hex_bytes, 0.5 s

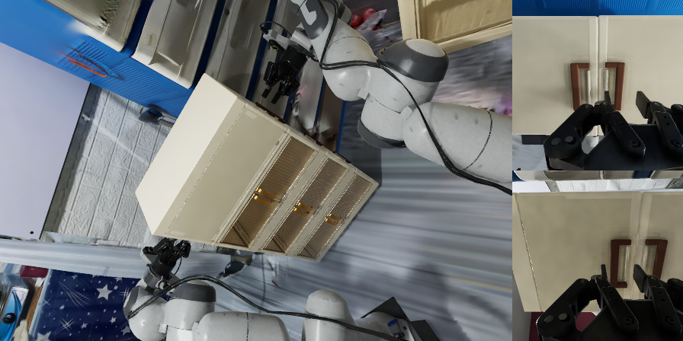R -539 646 612, -73 0 -68, 1 100 -1, 42. L -950 643 229, 74 0 67, 0 -100 0, 42. Camera 1373, -63 67 39, 73 68 0

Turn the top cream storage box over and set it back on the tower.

7F48018DA8028037F984F8087FE8F7800800800869
